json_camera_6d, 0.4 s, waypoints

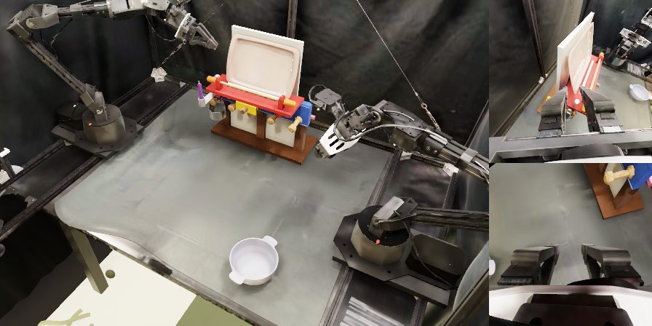R 196 -32 983, -39 32 86, 71 -49 50, 29. L -92 -354 1154, 88 43 21, -5 51 -86, 21. Camera 855, 0 -74 -68
{"right": {"position": [0.196, -0.032, 0.983], "rotation": [-0.579, -0.814, 0.034, 0.714, -0.487, 0.502], "gripper": 0.029}, "left": {"position": [-0.092, -0.354, 1.154], "rotation": [0.477, -0.741, -0.471, -0.052, 0.512, -0.857], "gripper": 0.021}}

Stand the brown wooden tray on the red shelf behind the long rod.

{"right": {"position": [0.195, -0.031, 0.983], "rotation": [-0.572, -0.819, 0.030, 0.719, -0.484, 0.500], "gripper": 0.029}, "left": {"position": [-0.096, -0.353, 1.154], "rotation": [0.475, -0.748, -0.464, -0.047, 0.505, -0.862], "gripper": 0.025}}
